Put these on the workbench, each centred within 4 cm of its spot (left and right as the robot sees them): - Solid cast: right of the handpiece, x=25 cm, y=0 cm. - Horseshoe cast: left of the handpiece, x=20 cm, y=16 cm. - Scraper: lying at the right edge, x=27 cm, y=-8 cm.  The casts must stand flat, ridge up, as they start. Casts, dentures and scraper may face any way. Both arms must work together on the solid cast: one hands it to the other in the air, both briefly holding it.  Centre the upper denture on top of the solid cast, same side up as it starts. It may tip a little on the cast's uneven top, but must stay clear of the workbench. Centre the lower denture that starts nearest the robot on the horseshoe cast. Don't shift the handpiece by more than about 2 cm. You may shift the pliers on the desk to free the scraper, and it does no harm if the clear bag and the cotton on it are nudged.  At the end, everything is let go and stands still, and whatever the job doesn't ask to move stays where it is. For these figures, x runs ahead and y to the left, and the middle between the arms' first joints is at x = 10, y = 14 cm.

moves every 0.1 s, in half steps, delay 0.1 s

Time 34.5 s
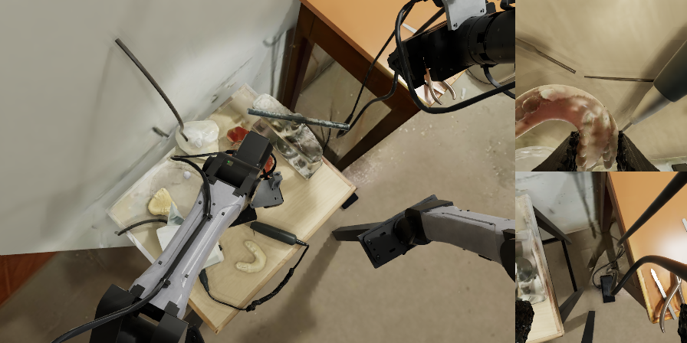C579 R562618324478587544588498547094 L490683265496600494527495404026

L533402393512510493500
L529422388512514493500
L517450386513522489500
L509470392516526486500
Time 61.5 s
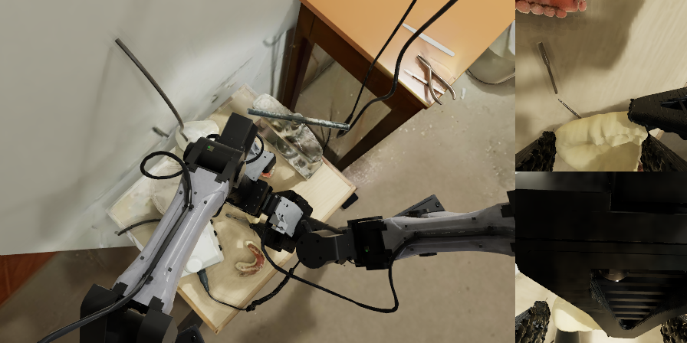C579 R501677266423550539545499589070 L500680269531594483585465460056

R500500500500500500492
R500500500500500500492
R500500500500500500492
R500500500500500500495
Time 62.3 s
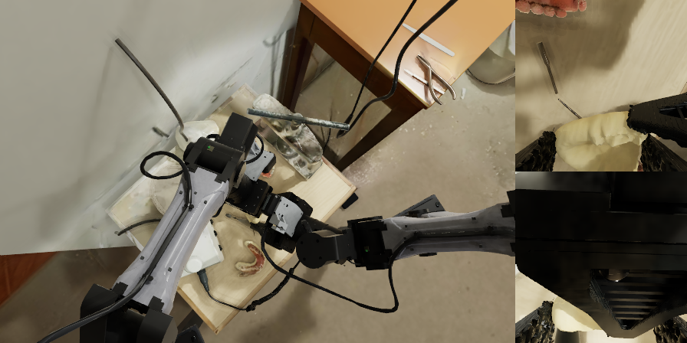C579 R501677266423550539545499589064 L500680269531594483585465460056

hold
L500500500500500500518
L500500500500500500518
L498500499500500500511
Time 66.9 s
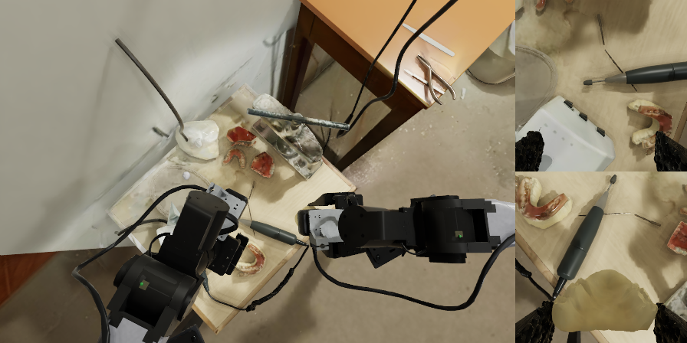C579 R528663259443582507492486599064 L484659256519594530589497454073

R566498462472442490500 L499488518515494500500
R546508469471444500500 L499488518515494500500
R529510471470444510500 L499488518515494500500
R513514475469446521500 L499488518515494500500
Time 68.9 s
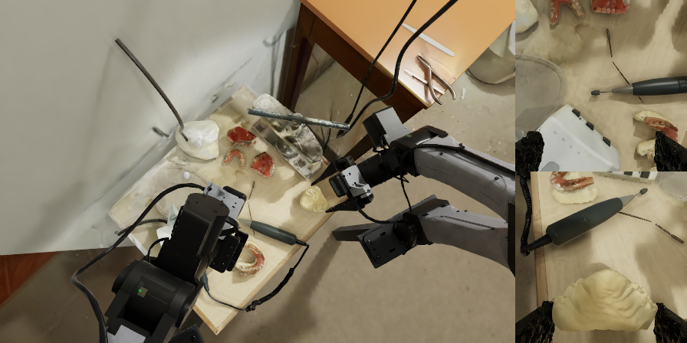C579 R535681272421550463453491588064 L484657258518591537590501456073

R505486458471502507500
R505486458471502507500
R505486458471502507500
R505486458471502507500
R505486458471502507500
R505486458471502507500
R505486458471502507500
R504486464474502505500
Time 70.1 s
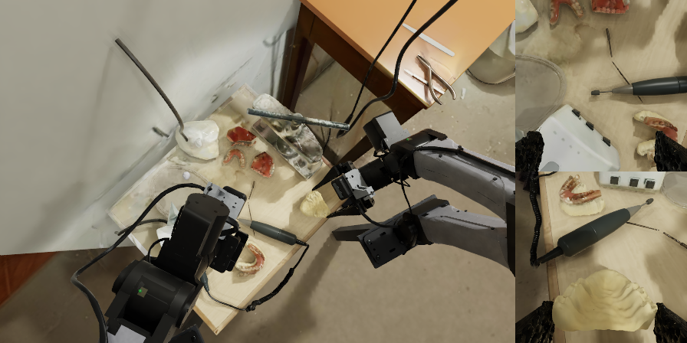C579 R535680269420544460454495589064 L484657258518591537590501456073

R502494484488500499500
R504494485488500499500
R504494485488500499500
R504494485488500499500
R504494486488500499500
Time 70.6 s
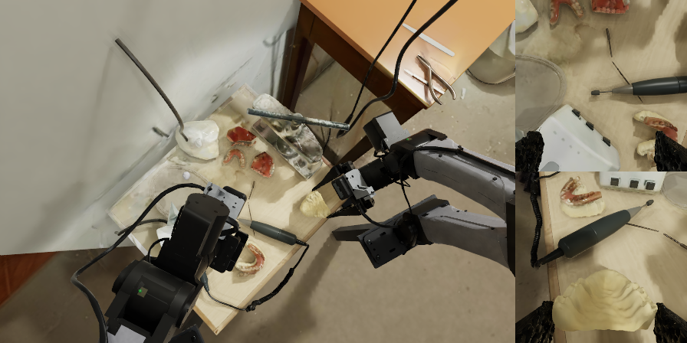C579 R535680269420544460454495589064 L484657258518591537590501456073

R504494486488502499500
R501496488490500499500
R501496490492500500500
R501496490492500500500
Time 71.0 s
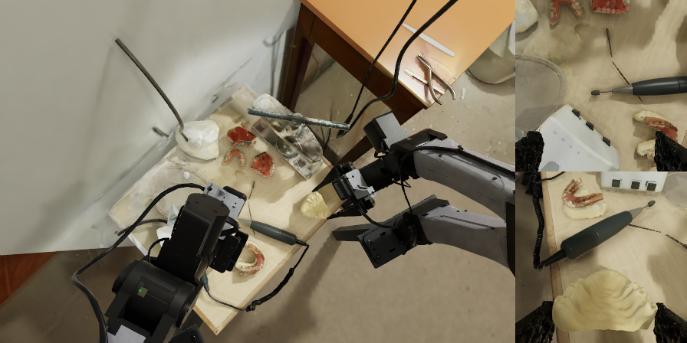C579 R535680268420543459454497589064 L484657258518591537590501456073

R503496490492500498500
R503498490492500498500
R503496490492500498500
R501496490492500498500
R503498490492500498500
R502498492492500498500
R502498492492500498500
R500496492492500498500
R500496492492500498500
R502496492494500498500
R502496492494500500500
R500496492494500500500
R500496492494500498500
R500496492492500498500
R502496492494500498500
R502496492494500498500
R500496492494500498500
R500496492492500498500
R502496492494500498500
R500496492494500498500
R500496492494500498500
R502496492494500498500
R502496492494500498500
R500496492494500498500
R500496492494500498500
R500498492494500500500
R500498494494500500500
R500498494494498500500
R500498494494500500500
R500498494
R499496496
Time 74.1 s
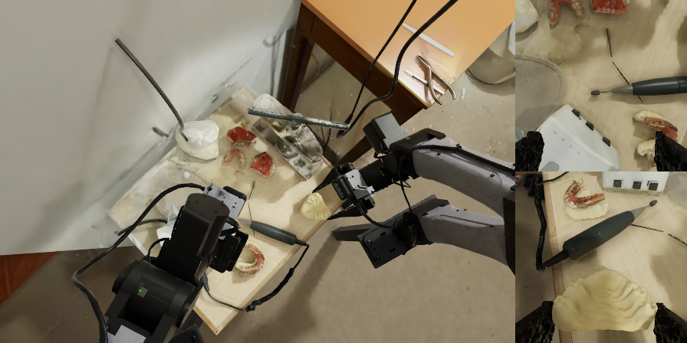C579 R535680268420543459454499589064 L484657258518591537590501456073

R499496496
R499496496
R499496496
R499496496
R499496496
R499498496
R501498496
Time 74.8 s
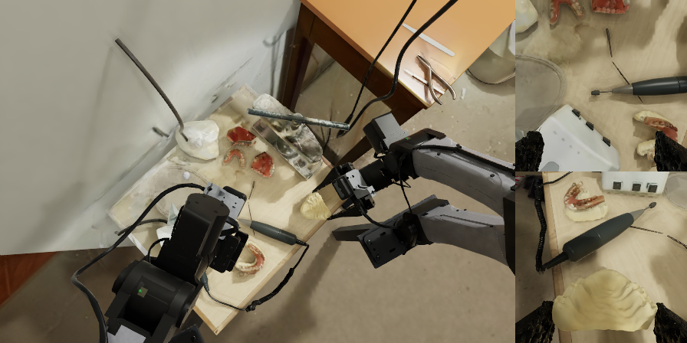C579 R535679268419542459454498589064 L484657258518591537590501456073

R501498496
R501500496
R501500496
R501500496
R498512499500498500500
R496524505504498501500
R496542505
R496552507507500504500
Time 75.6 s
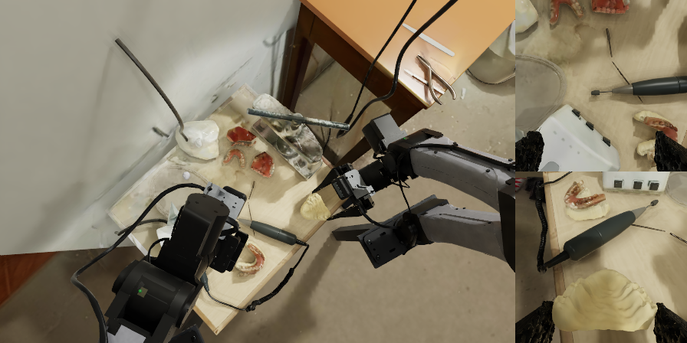C579 R535682268420542458454501589064 L484657258518591537590501456073

R496552507509500505500
R495544509509500505500
R493534511508500502500
R498534508507498498500
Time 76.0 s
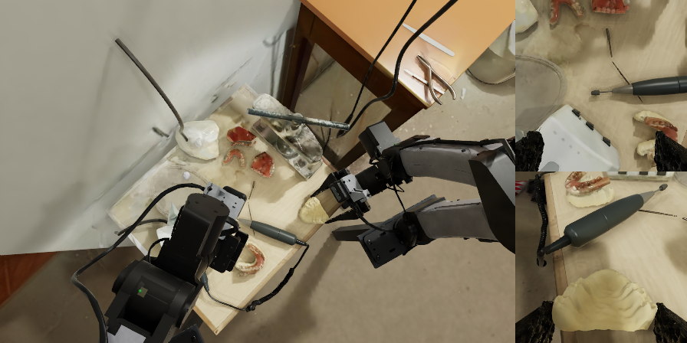C579 R535688267419539457454502589064 L484657258518591537590501456073

R500532506510498494500
R504530509510498492500
R506530508513498489500
R506530508511498489500
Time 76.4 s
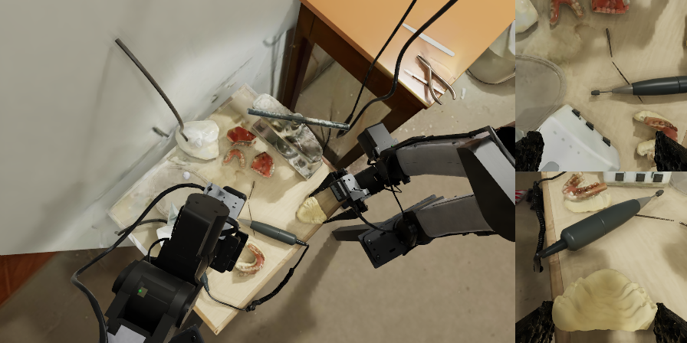C579 R534688267417535457455502589064 L484657258518591537590501456073

R506528508512496487500
R506528508512496487500
R506528508512496487500
R506528508512498487500
R506528508512498487500
R506528508512498487500
R506528508512498487500
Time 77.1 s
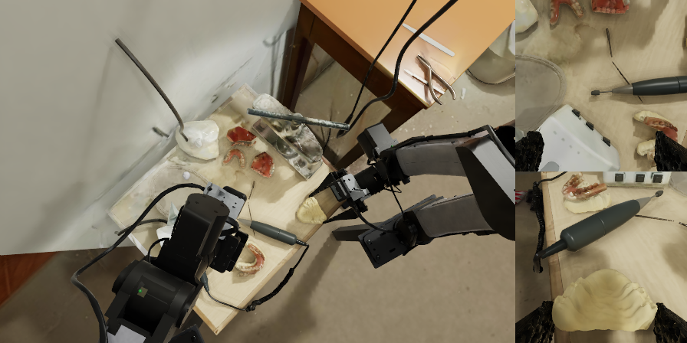C579 R534688267417535457455502589064 L484657258518591537590501456073

R506528508512498487500
R506528508512496487500
R506528508514496487500
R506528508514496487500
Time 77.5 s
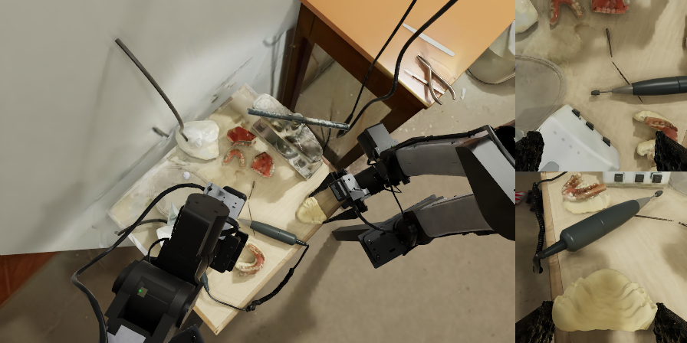C579 R534688267417535457455502589064 L484657258518591537590501456073

R506528508514496487500
R506528508514496487500
R506528508514496487500
R506526508511496489500
R507526506509498488500
R507524506509498488500
R509524507511498489500
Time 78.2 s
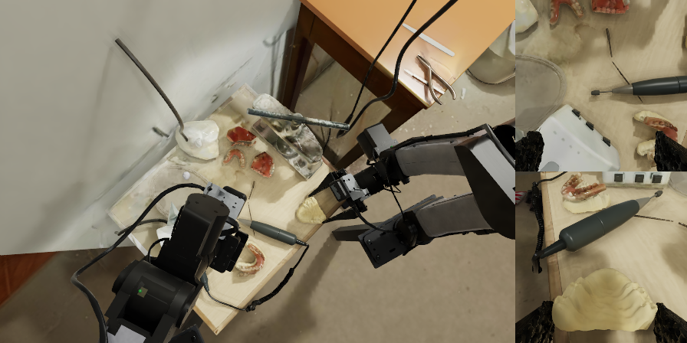C579 R534688267416535457455502589064 L484657258518591537590501456073

R509524507510498486500
R509524507510498486509
R509524507509498488500
R509524507511498489500
R505512504504498493500
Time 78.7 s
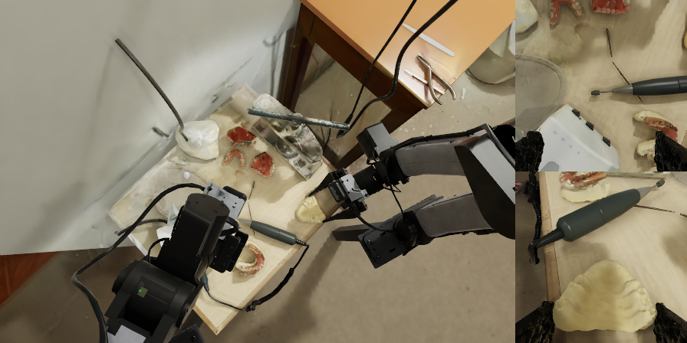C579 R535691268419540458454500589064 L484657258518591537590501456073

R502504499
hold
hold
hold
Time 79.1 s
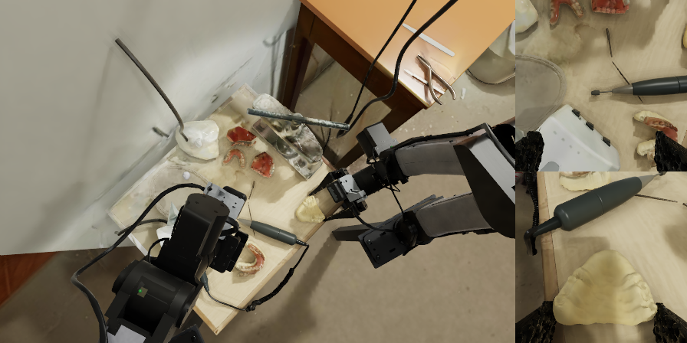C579 R535692268419542459454499589064 L484657258518591537590501456073

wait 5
R501498498498500499515
R501498498498500499515
R501498498498500499509
hold
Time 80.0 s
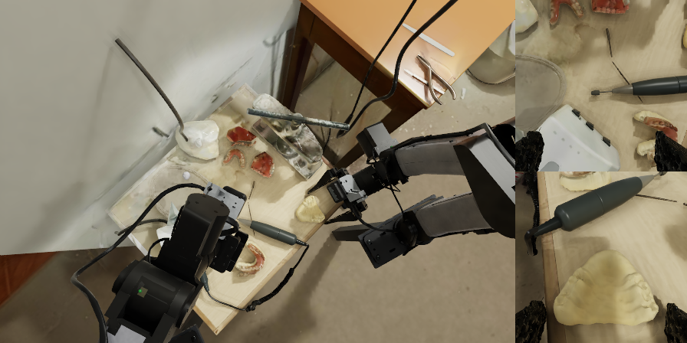C579 R535692268419542459454500589078 L484657258518591537590501456073

hold
hold
hold
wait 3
R503488497498500499500
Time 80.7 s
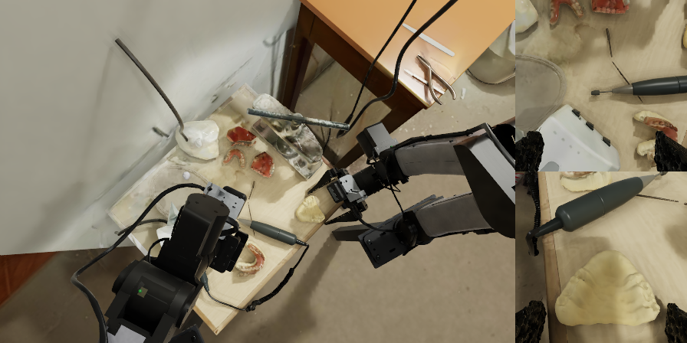C579 R535692268419542458454500589078 L484657258518591537590501456073

R506480493496498499500
R508466494
R507458498498500499500
R509448498
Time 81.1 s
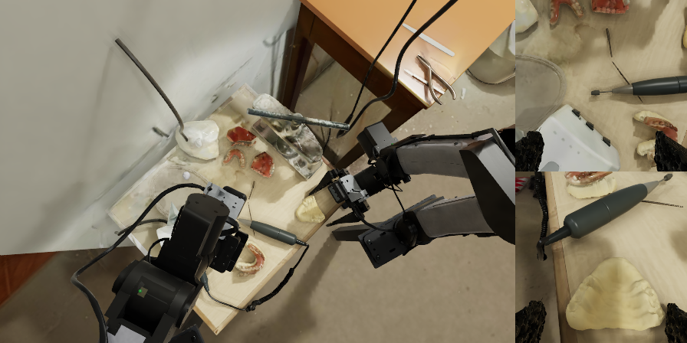C579 R536688266420542456453503588078 L484657258518591537590501456073

R513444499
R516438502
R520436501497504497500
R530438510496510493495
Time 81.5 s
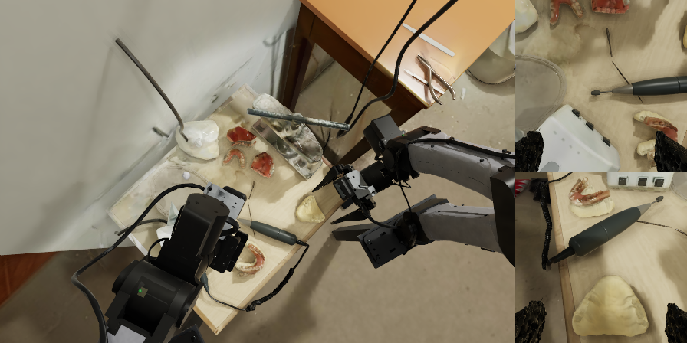C579 R537679268420542457453502588078 L484657258518591537590501456073

R538442519497518489495
R552448531496528484492
R560452537495536482493
R565454543493540479492
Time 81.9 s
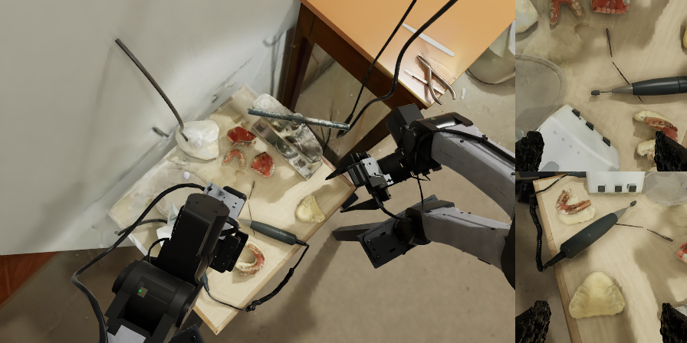C579 R543671275416546471469504595069 L484657258518591537590501456073

R565454543493542479492
R563454542494542478492
R563456542494542478492
R563458544493544479492
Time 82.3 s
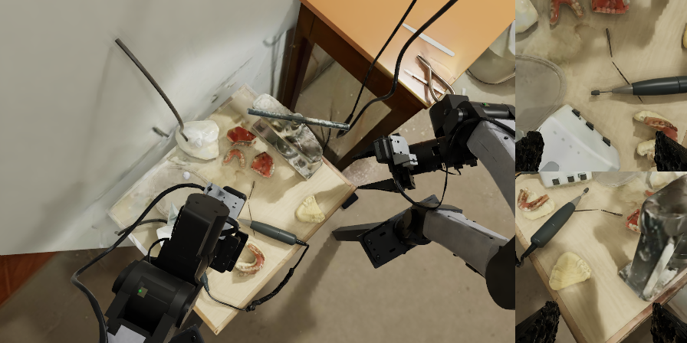C579 R552664284416553489490505599059 L484657258518591537590501456073

R564460547491546479492
R563460549489548478492
R565458551491550479492
R567458551491552479492
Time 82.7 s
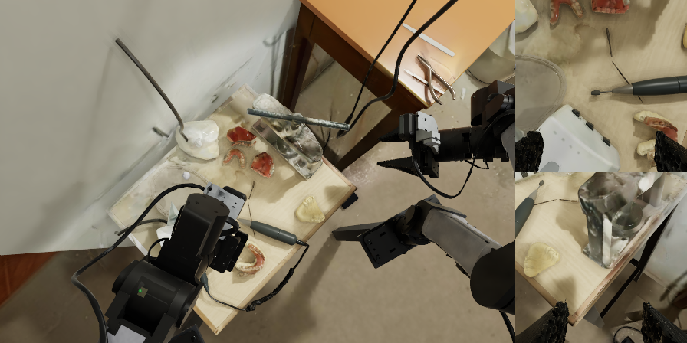C579 R563656295423562511517505598046 L484657258518591537590501456073

R569458552493554479492
R573458557493554479492
R578456563495554480492
R591460577499546481492
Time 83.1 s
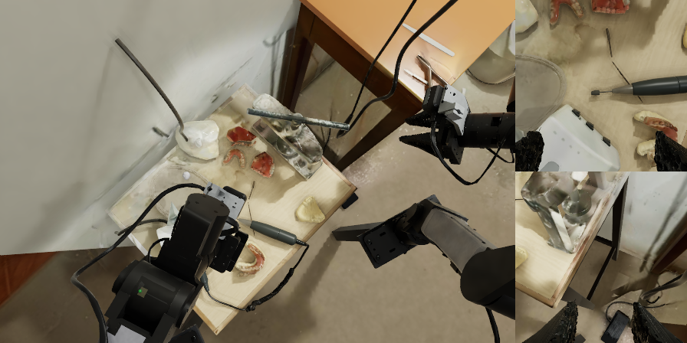C579 R573649304434570527541504591035 L484657258518591537590501456073

R604466591503540482492
R617480605504528486492
R623490612507518489493
R599508608509512490500
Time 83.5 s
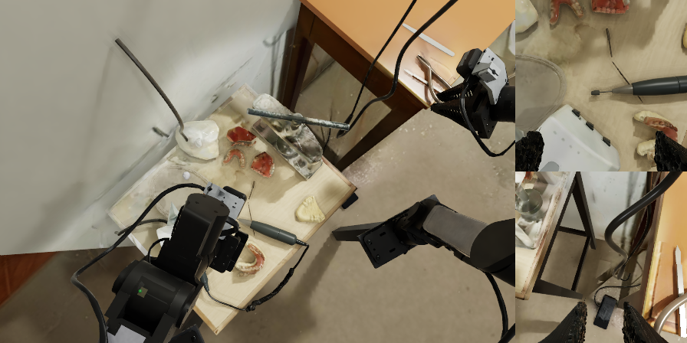C579 R587644317441573534556506583024 L484657258518591537590501456073

R573526603513508489500
R528544580513506489500
R500552568513506489500
R482548549508502492500
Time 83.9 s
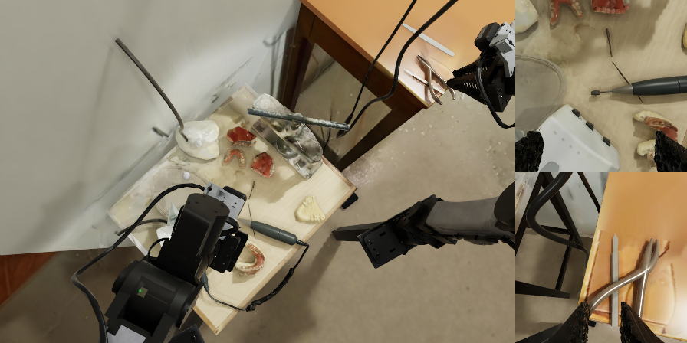C579 R593650328443574537557503582023 L484657258518591537590501456073

R485544533505502495500
R503522528508506494500
R509516521508506494500
R511508520508506494500
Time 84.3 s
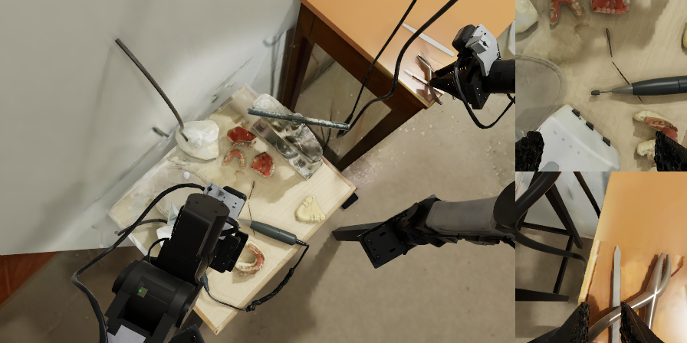C579 R589654330443574535557504582023 L484657258518591537590501456073

R510506517508504494500
R510504515508504494500
R509504513508502494500
R509506513507502496500
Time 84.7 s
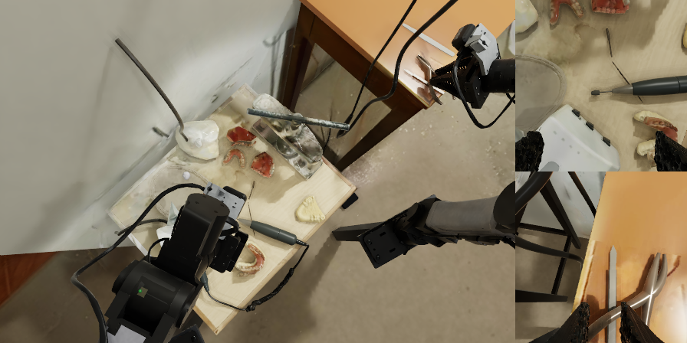C579 R589655331443574536557504582023 L484657258518591537590501456073

R509506513507502496500
R509506513507502496500
R509506513505502495500
R509504513507502496500
R509504511505502495500
R508504510505502495500
R508504510505502495500
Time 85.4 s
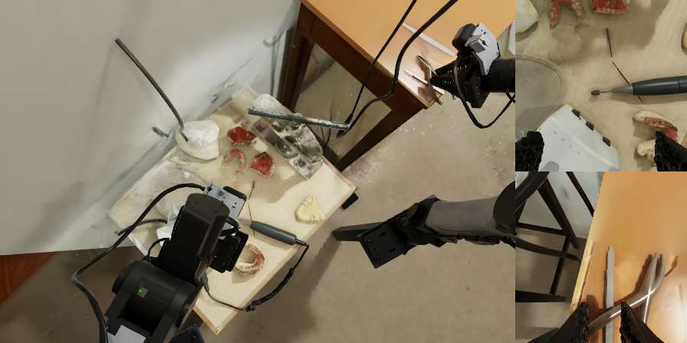C579 R590655331443574537557503582023 L484657258518591537590501456073

R508504510505502495500
R508504508505502495500
R506504508505502497500
R506504508
R506504508505502497500
R508504508505502495500
R508502508505502495500
R508502510505502495500
R508502510505502495500
R508502510505502495500
R508502510505502497500
R506502508505502497500
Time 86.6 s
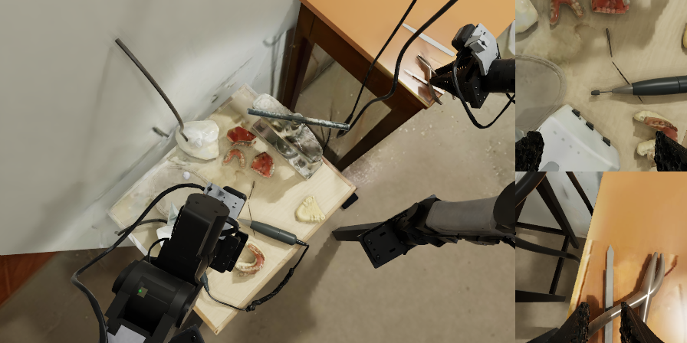C579 R590655332444574537557502582022 L484657258518591537590501456073

R504502507
R505502505
R505502505
R505502505
R501504511
R495508517505504497500
R488514522505504497500
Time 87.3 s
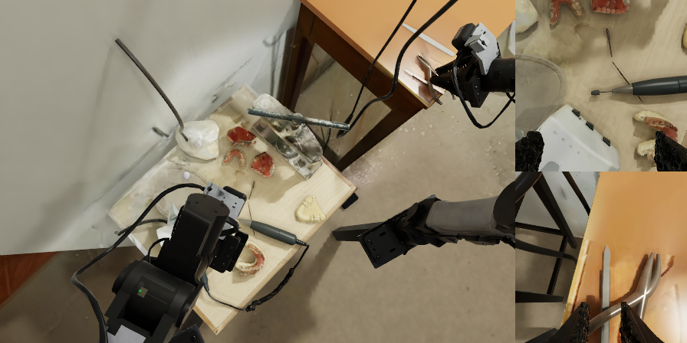C579 R590655332444574538557502582022 L484657258518591537590501456073

R481518524503504497500
R485516523505504495500
R490514522507504496500
R495516519507504496500
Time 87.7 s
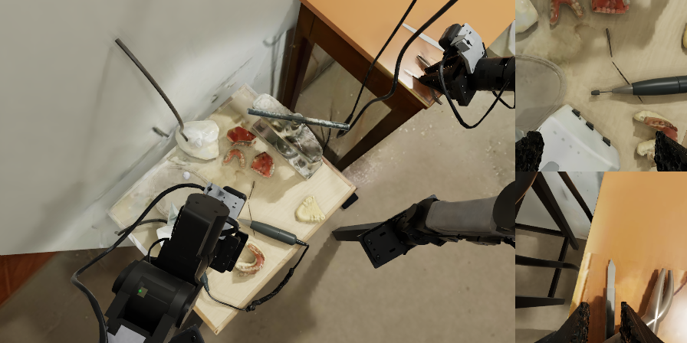C579 R585659334444574536557503582022 L484657258518591537590501456073

R496514522507504496500
R494514521507502496500
R494516521507502496500
R496516515505502497500
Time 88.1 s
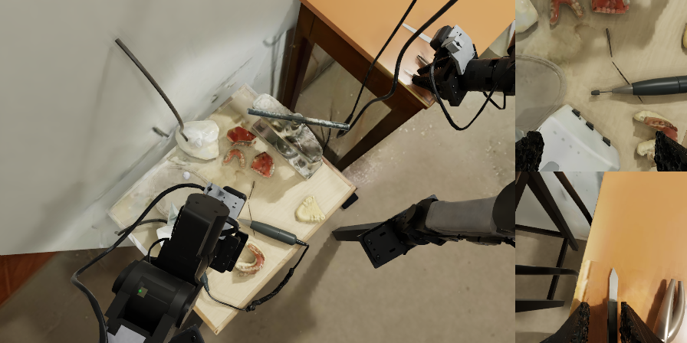C579 R583661335444574537557502582022 L484657258518591537590501456073

R497518512
R500516508
R503514505
R507512504
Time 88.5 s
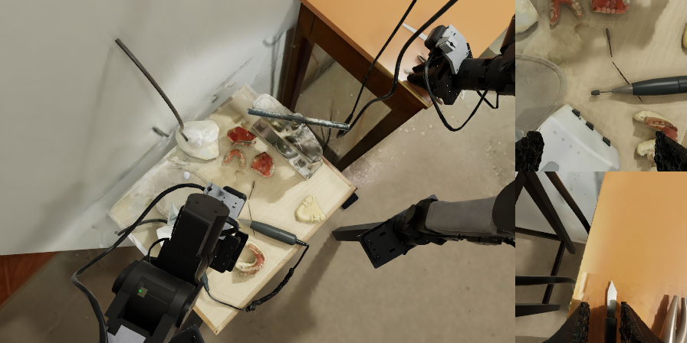C579 R582662337443573538557501582022 L484657258518591537590501456073

R508510502
R506512500
R506512500
R506512500
R506512500
R506512500
R506512500
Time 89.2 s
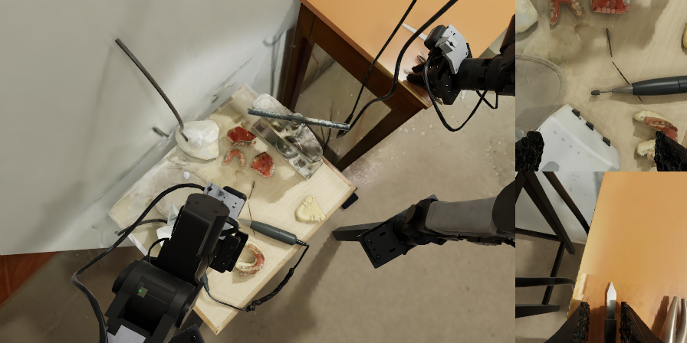C579 R582662337444573539557500582022 L484657258518591537590501456073

R506512500
R506510500
R506510500
R504510499
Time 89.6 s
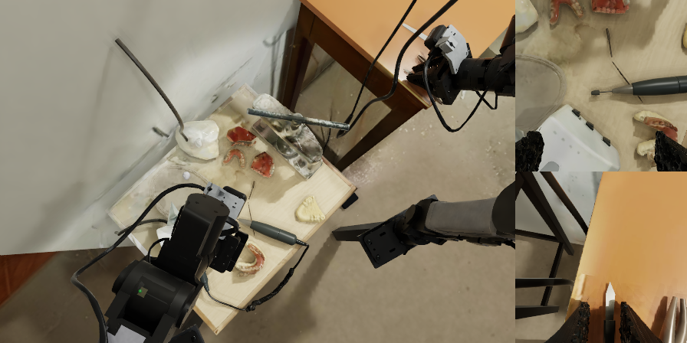C579 R582662337444573539558500582022 L484657258518591537590501456073

R504510499
R504510499
R505510497
R505510497497500497495
R505510497497500497495
R505510497497500497495
R505510497497500497495
R505510497497500497495
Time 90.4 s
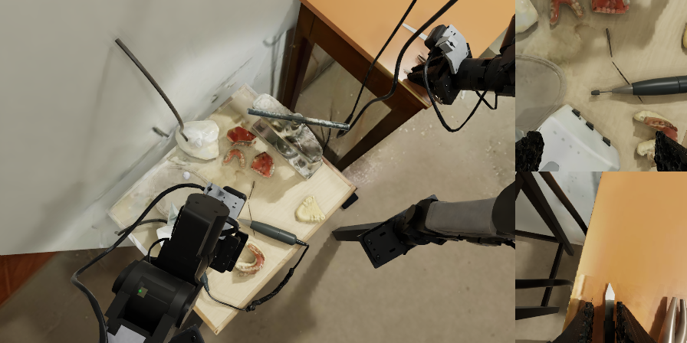C579 R582662337444573539558500582015 L484657258518591537590501456073

R505510497497500497495
R504510499497500497495
R504510499497500497495
R504510499497500497495
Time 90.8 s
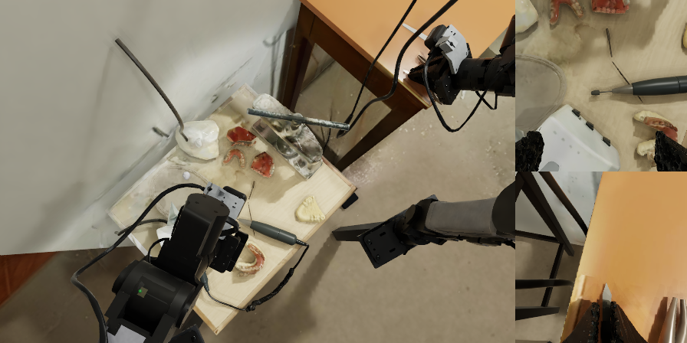C579 R582662337443572539558501582007 L484657258518591537590501456073

R505510497497500497495
R505510497497500497495
R505510497497500497495
R506510500497500497495
R504510499497500497507
R506510500
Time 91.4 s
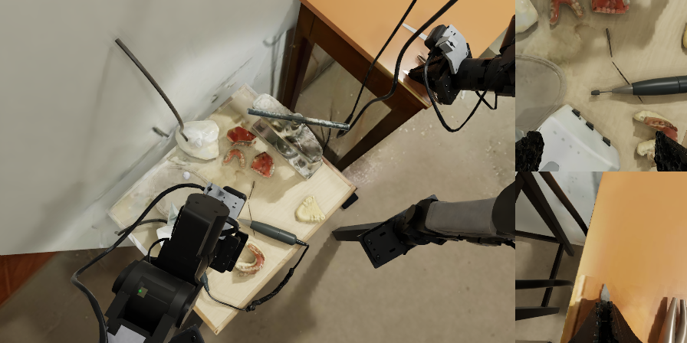C579 R582662337443572539558500582006 L484657258518591537590501456073

R506510500
R506510500
R506508500
R506510500
R506508500
R506508500
R506508500
R506508500
R506508500
R504508499
R504508499
R504508499
R500502492
R496496484
R490492470
R482486453495500496500
R473482430494500498500
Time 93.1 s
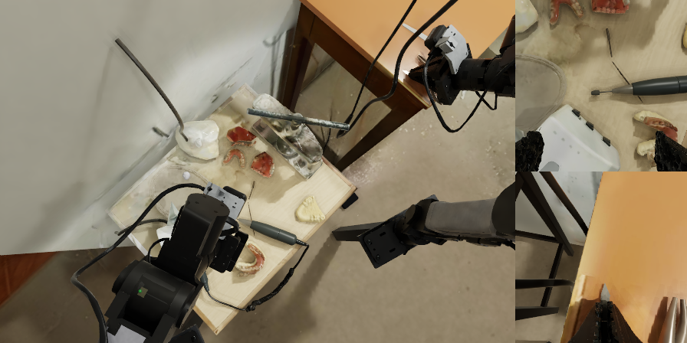C579 R582662336445573540558499582006 L484657258518591537590501456073

R465476416491498502500
R471456409490496506500
R478434413493492509500
R500416425502492509500
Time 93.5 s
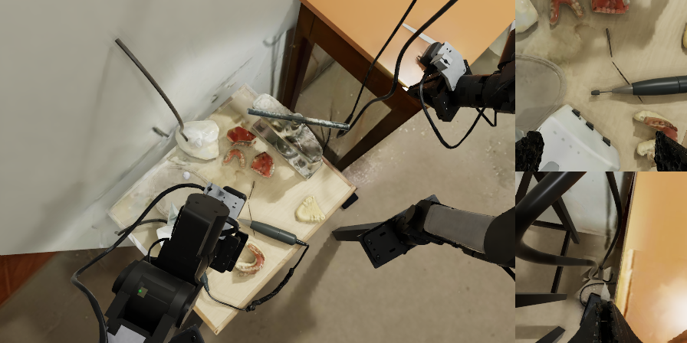C579 R580662326448578535558502581006 L484657258518591537590501456073

R522400435512490509500
R500418438518480509500
R465446432520468510500
R417478425518456511500
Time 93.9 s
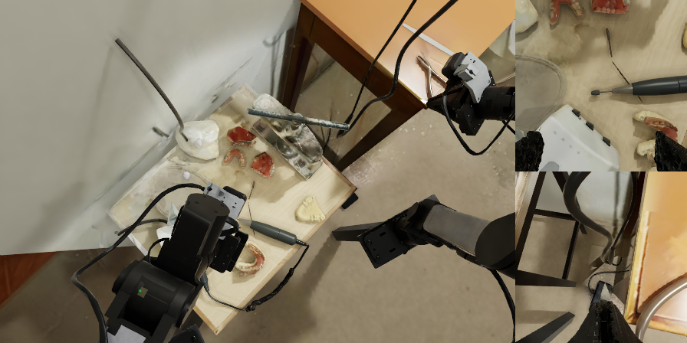C579 R586656315448579532554503584006 L484657258518591537590501456073

R395500423517452515500
R379512425514450516500
R382512430514452516500
R386512440516454517500
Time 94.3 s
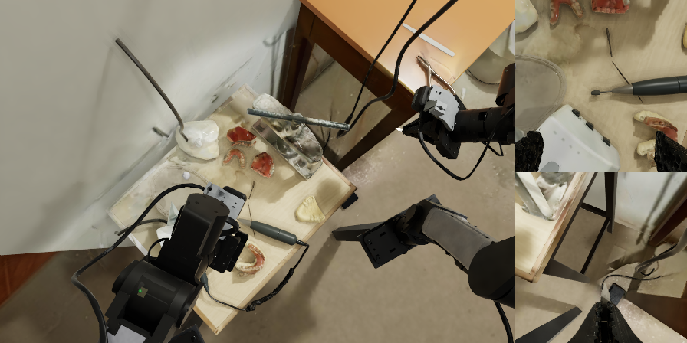C579 R573662303441579517534505594006 L484657258518591537590501456073

R390512449520456518500
R388514455519460520500
R385512458517462521500
R388514463516466525500
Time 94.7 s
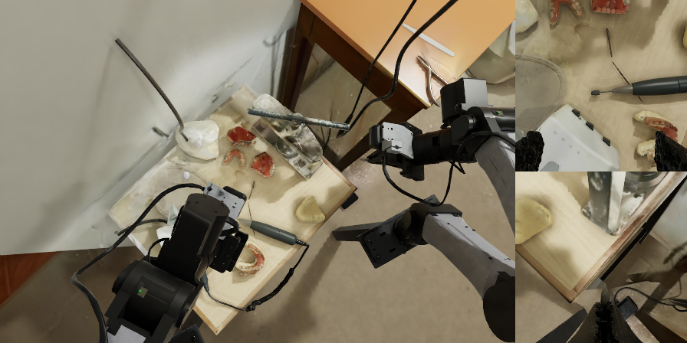C579 R555672288439579498502504600006 L484657258518591537590501456073

R393516467515468527500
R417524479512478526500
R434528492512486526500
R455518504508496523500
